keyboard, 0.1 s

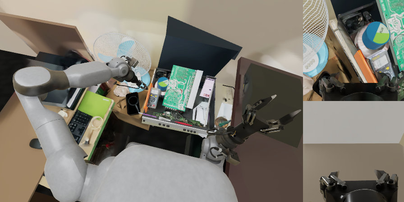R 382 408 151, 42 -84 35, 88 28 -38, 88. L -59 918 470, 37 92 12, 72 -20 -66, 87. Camera 1028, 0 93 37, 100 0 0

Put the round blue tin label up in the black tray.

L> d7 r3 w2 i1 e4 j1
